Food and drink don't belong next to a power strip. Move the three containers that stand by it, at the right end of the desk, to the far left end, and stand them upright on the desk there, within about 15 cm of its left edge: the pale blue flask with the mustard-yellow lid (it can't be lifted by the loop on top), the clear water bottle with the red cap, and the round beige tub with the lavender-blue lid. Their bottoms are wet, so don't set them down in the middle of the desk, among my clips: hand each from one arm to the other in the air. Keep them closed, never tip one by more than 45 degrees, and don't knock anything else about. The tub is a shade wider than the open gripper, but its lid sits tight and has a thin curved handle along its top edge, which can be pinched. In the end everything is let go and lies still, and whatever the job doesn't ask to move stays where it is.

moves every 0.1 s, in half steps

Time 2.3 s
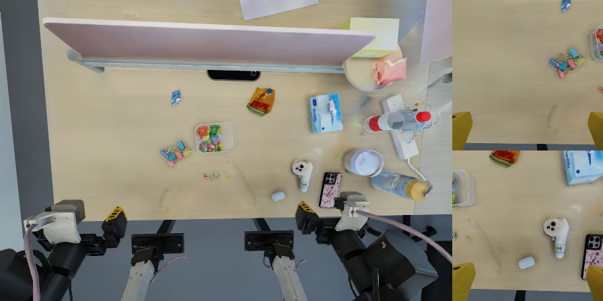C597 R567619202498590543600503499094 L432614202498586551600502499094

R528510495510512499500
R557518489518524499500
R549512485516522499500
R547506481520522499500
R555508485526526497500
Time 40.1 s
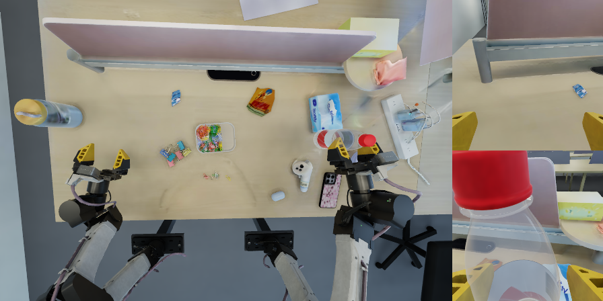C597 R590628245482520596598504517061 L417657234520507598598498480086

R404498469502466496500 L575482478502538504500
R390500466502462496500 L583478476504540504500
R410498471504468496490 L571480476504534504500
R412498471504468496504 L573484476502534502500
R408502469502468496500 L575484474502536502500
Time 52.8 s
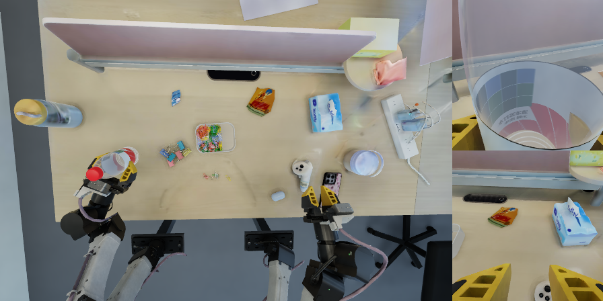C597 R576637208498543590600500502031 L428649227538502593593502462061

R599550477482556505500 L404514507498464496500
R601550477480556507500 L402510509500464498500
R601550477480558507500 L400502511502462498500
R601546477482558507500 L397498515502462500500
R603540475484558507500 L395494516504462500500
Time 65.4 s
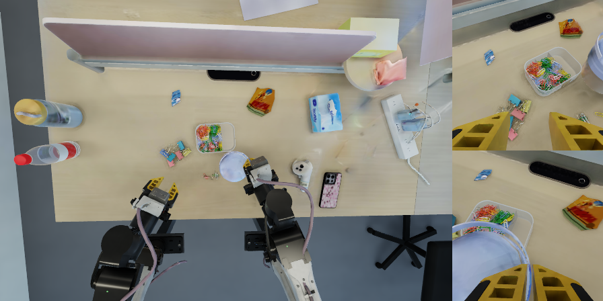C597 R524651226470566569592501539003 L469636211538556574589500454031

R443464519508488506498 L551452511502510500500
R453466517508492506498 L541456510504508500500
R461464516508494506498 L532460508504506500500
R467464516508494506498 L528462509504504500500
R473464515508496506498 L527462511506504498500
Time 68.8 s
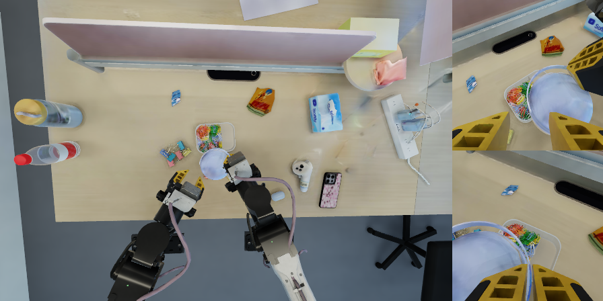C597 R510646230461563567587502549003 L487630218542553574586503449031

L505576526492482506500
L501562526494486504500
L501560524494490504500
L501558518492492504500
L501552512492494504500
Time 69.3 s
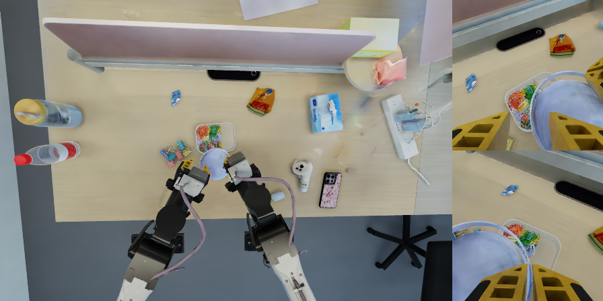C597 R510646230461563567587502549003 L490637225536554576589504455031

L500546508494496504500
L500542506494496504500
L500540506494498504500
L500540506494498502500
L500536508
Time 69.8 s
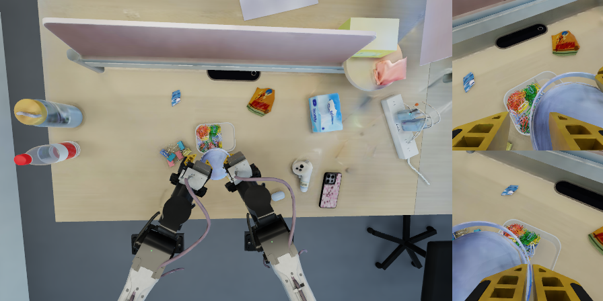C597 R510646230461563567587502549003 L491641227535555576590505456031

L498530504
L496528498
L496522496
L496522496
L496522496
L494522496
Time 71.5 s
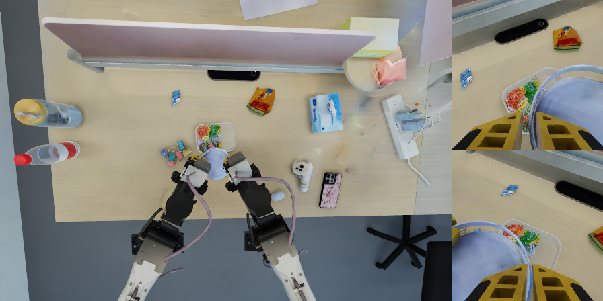C597 R509646230461563567587502549003 L491644227534556575590504457007

L498498500500500500491
hold
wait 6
R500502500500498498522
R500502500500498498522
R500502500500500498514 L502496500
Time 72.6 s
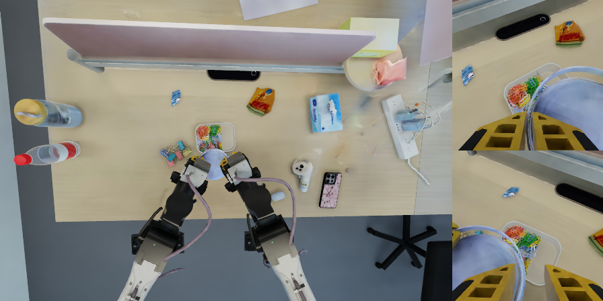C597 R509645230460562568587502550023 L490646227532558574590506456003

R500508498 L508490504
R502508498 L508490502
R504508498 L508490502
R517492479 L506492502
R532474458 L504494502
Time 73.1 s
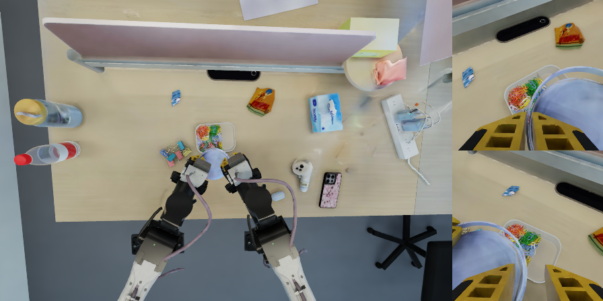C597 R510644229460563567587501550024 L490645227533557575590506456003

R541458444 L502494502
R534470458 L502496500
R528492468 L494498498500498498497
R529510472492498498500 L486498495500496500497
R548508467492498498540 L459500486500492500497
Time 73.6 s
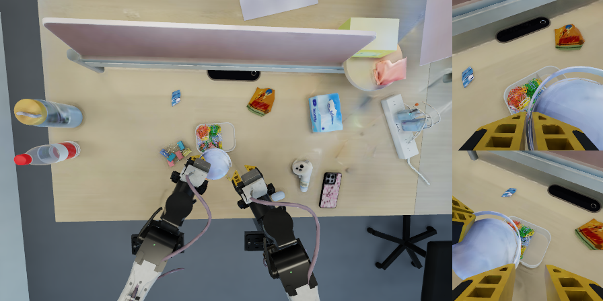C597 R518635222461561569587501548034 L490645227532557575590505457003

R562498463494498500540 L433500478500486500497
R568496460496496500540 L412496473502482498497
R544508470494492500531 L435494479502488498497
R523518479494490498519 L451498481500492500497
R509526483492490498505 L463504482498494500497
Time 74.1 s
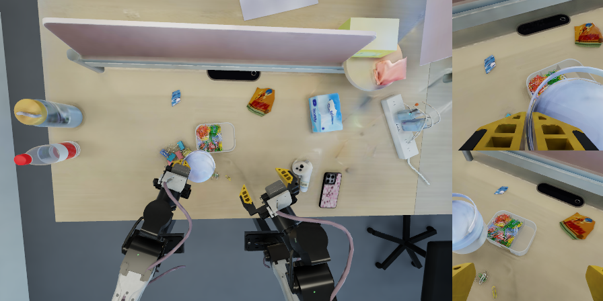C597 R530630217462560570588500548093 L477645224526556579594504466003

R505524488492494500500 L443508475498490500497
R501524490492496500500 L427504474500488500497
R498526492492496500500 L414504470500486502497
R498526492490498501500 L441502477500492502497
R500526492490498501500 L443506475500494502497
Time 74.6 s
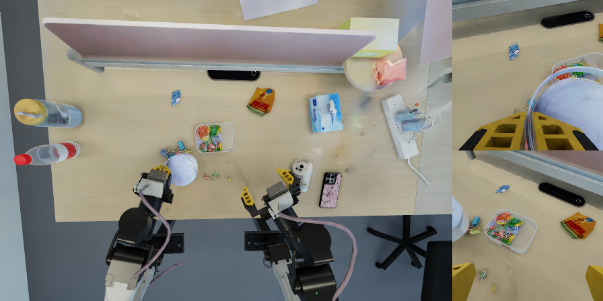C597 R530630216461560569587500549093 L462645221517556581597503477003

R500526494492498500500 L437508473498494502497
R500522496494498500500 L422510468498490504497
R500522496494498500500 L447506475500494504497
R500514498 L447506475500496502497
R500510500 L438510473498494502497
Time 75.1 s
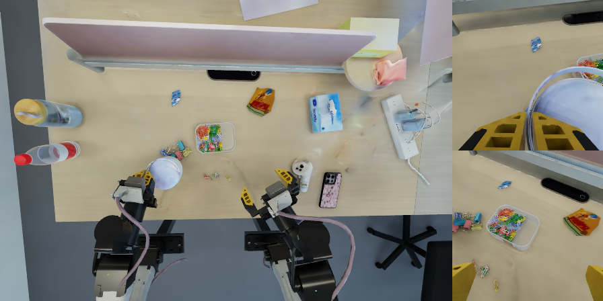C597 R530632215460561568587502550093 L448646217509556582599502488004

R500508500 L424512468498492502497
R500506502 L451508475498498502497
R500504502 L453508474498498502497
L447510475498496502497
L430512470498492502497
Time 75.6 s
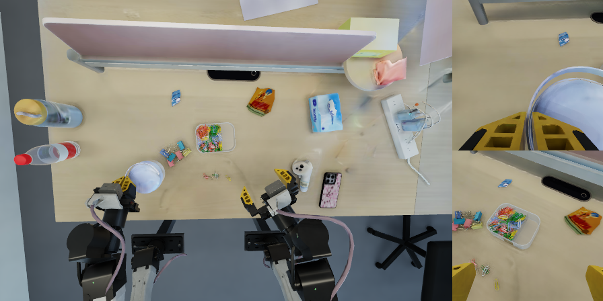C597 R530633215459562567586502550093 L432647212500556583600502499004

L451510477
L453510476498500502497
L449510475498500500497
L434512471498494500497
L457510480
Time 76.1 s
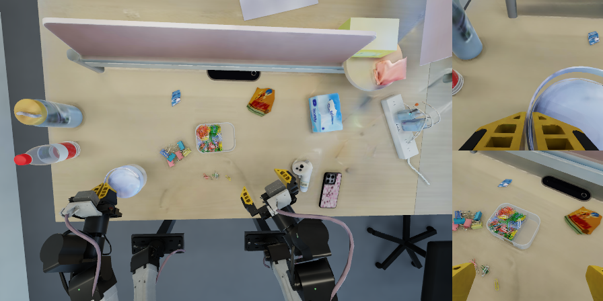C597 R530633215459562567586502550093 L417647208491556582600502510004

L457512482498500500497
L447512481498500500497
L431510476498494500497
L453504484
L453494488502500502497
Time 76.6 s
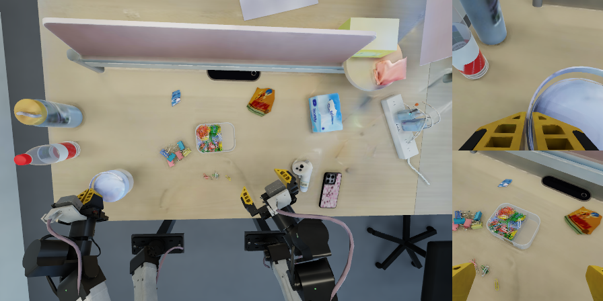C597 R530633215459562567586502550093 L405651202485559580598500518004

L443488489504500504497
L423486486504494504497
L442480495504498506497
L442478495506500506497
L436478493506498506497
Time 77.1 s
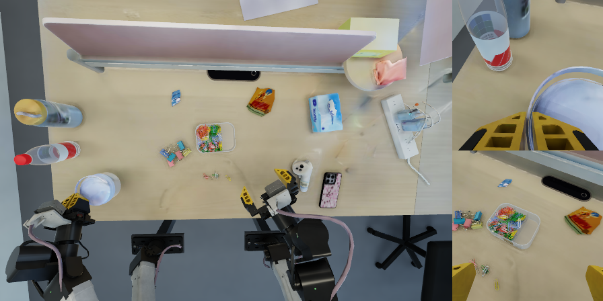C597 R530633215459562567586502550093 L391653198479560578596499527004

L419482488504494506497
L442480493504498506497
L440480493504498506497
L431480492506496506497
L415482486504492506497
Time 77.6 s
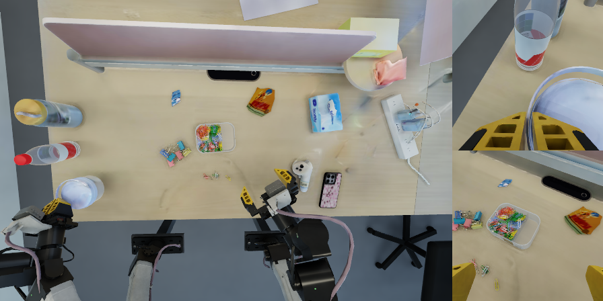C597 R530633215459562567586502550093 L377654194472559575593499536004

L437484491504496506497
L437488491504498506497
L431492490504496506497
L417496486504492504497
L439494491502496504497
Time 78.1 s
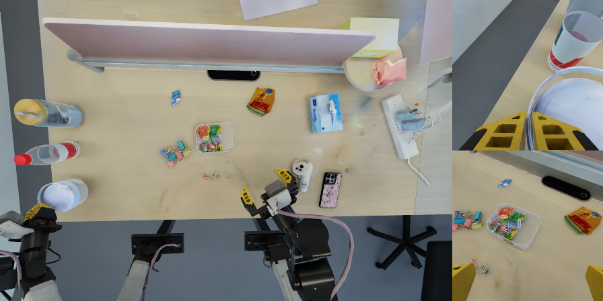C597 R530633215459562567586502550093 L362656190465559572589499545004

L450512495502498504497
L456524496504498506497
L456536494
L476530495
L494534498
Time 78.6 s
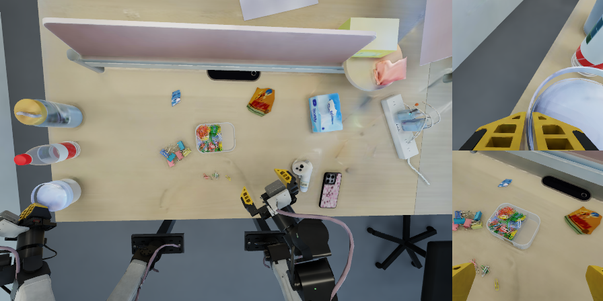C597 R530633215459562567586502550093 L354661189460558571587500548004

L500530502502504500497
L504536502
L510544499500504492497
L512542497500504492497
L510534499500504494497
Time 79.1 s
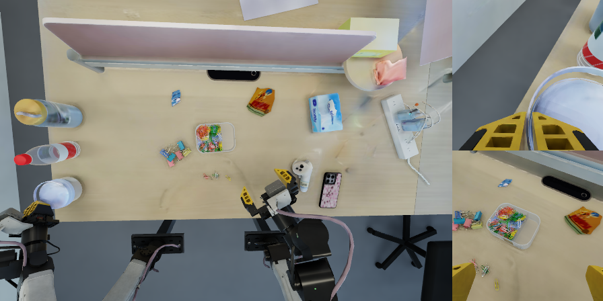C597 R530633215459562567586502550093 L352665189459557572587502548003

L510532497500504496497
L508532500500504494497
L510534497500504494497
L510528497500504494497
L512522497500504496497
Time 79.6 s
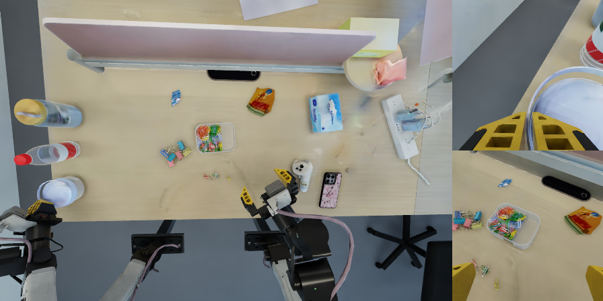C597 R530633215459562567586502550093 L352668189459557572587501548003

L510516499
L510516499500504496497
L510516499500504494497
L510516499500504496497
L510512499
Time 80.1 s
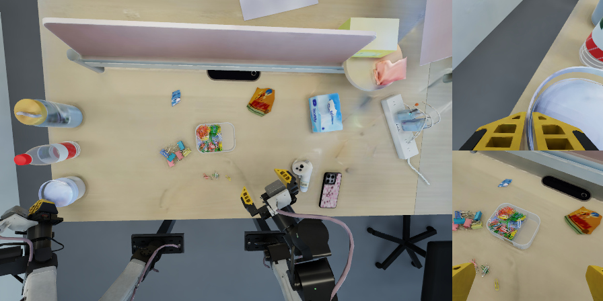C597 R530633215459562567586502550093 L353670189460557572588500548003

L508508500
L504502500
hold
hold
L500502500500500498527
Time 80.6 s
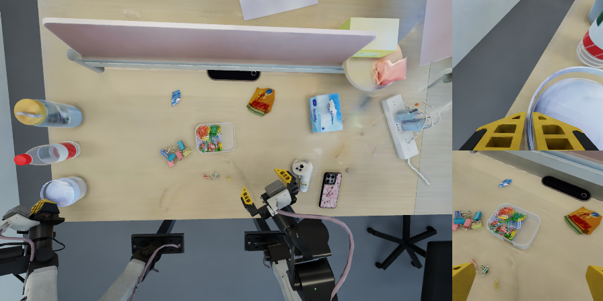C597 R530633215459562567586502550093 L353670189461557573588500547008

L500502500500500498527
L500502498500500498517
L498504498
L498502498
L496502498
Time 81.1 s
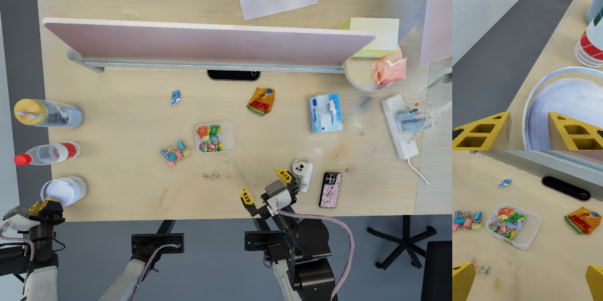C597 R530633215459562567586502550093 L354670189463557573589499546029

L512470469
L525438441
L525402437501500510540
L518380453503504520540
L511384471503506520540
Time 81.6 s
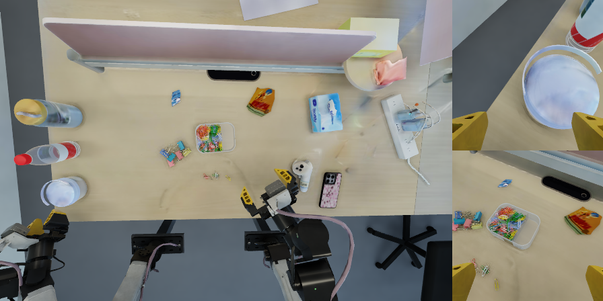C597 R530633215459562567586502550093 L360663178465562570587493549068

L503386478503506520526
L495414490503506518514
L492440498503506518500
L494462502503504514500
L496470502503502512500
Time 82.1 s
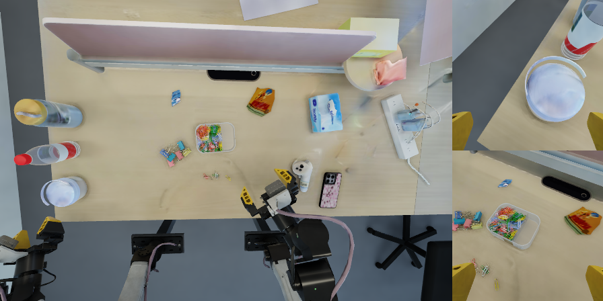C597 R530633215459562567586502550093 L361653175464560571588496548093

L496470502503502510500
L496470502503502510500
L496472502503502510500
L496480502500502508500
L498488502
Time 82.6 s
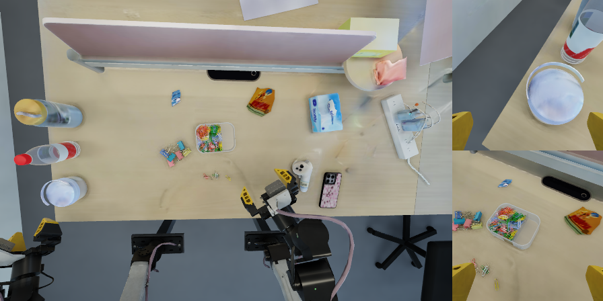C597 R530633215459562567586502550093 L361649176462558572588499547093

L498496500
hold
hold
hold
hold
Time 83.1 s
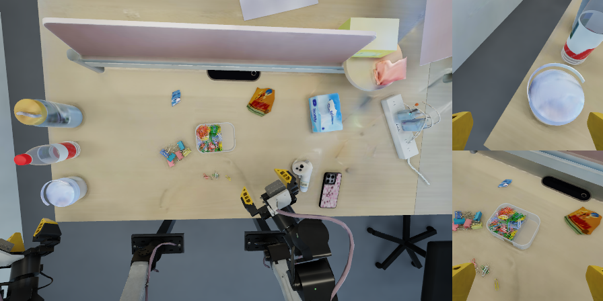C597 R530633215459562567586502550093 L360649176462557572588500547093

hold
hold
hold
hold
hold
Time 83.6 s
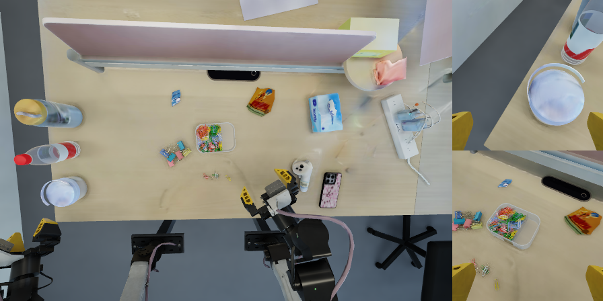C597 R530633215459562567586502550093 L360649176462557572588500547093

hold
hold
hold
hold
hold
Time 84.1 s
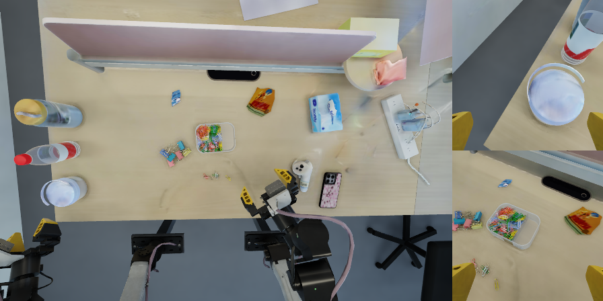C597 R530633215459562567586502550093 L360649176462557572588500547093

done
